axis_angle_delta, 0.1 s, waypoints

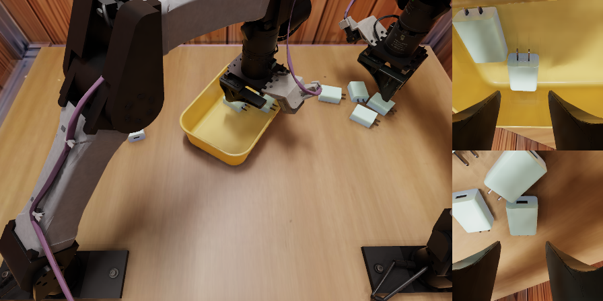R 362 -337 61, 2 -1 -100, 68 -73 2, 50. L 363 2 57, 5 0 -100, -78 63 -4, 54. Camera -59 40 504, 51 -1 -86, -2 -100 1

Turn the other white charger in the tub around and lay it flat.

right position: -0.1 0.2 -0.4; rotation: 0.43 0.87 -0.24 0.4; gripper: 5.0
left gripper: 5.3
